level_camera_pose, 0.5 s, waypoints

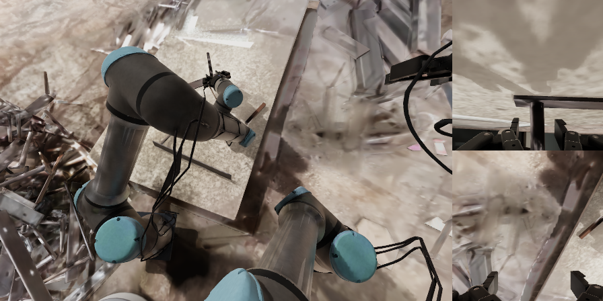R 383 335 290, 5 88 47, -100 1 8, 88. L -105 718 696, -35 45 82, -92 1 -40, 48. Camera 758, -4 93 37, 100 5 0
R596584322505588547400501508088 L474680424465545582408501460048

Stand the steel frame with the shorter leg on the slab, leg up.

L479670411464545582409501460048
